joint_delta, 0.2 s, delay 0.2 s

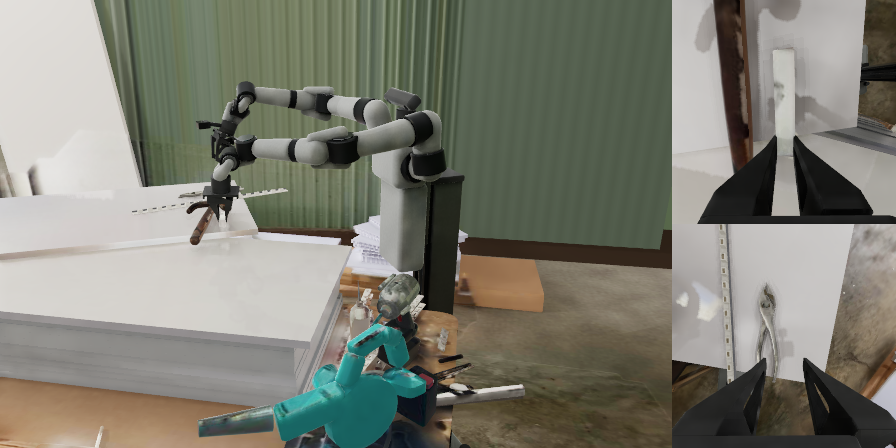R joints -68 70 -40 -77 50 70 -37, 483 -484 340, 43 4 -90, 11 -99 1, 44. L joints -82 3 -64 -59 2 30 -80, 543 -67 257, 0 -13 -99, -96 26 -3, 18. Camera 826 1701 880, -32 -88 -34, -94 34 0

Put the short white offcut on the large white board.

R500500500500500500500501 L504498498498504500514517
